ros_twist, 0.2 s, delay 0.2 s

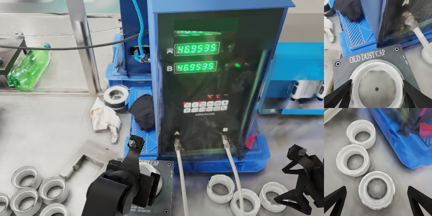R 403 -257 81, 28 60 -75, 90 -43 -1, 87. L 394 88 130, 68 -25 -69, -33 -94 0, 69. Camera 11 21 762, 69 3 -72, 3 -100 -1

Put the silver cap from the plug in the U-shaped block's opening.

right_twist: {linear: {x: 0.000, y: 0.000, z: 0.000}, angular: {x: 0.00, y: 0.00, z: 0.00}}
right_gripper: {position: 0.088}
left_twist: {linear: {x: 0.003, y: 0.000, z: 0.066}, angular: {x: -0.04, y: -0.09, z: 0.00}}
left_gripper: {position: 0.028}
